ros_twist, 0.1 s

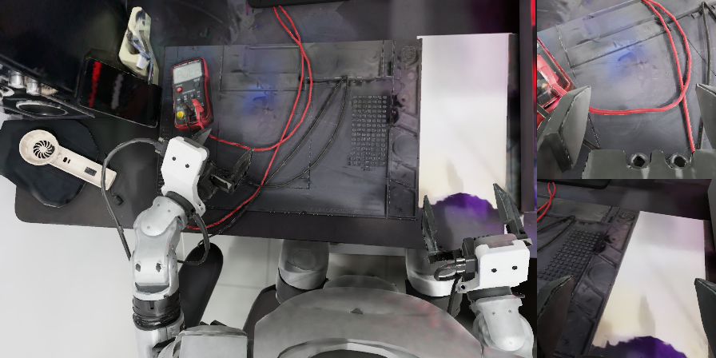R 180 -139 115, 95 17 -25, 18 -98 2, 84. L 261 196 100, 78 -38 -49, -44 -90 1, 73. Camera 151 4 708, 9 20 -98, 2 -98 -20

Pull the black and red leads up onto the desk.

right_twist: {linear: {x: 0.000, y: 0.000, z: 0.000}, angular: {x: 0.00, y: 0.00, z: 0.00}}
right_gripper: {position: 0.084}
left_twist: {linear: {x: -0.166, y: -0.086, z: -0.071}, angular: {x: 0.34, y: 0.67, z: -0.48}}
left_gripper: {position: 0.060}
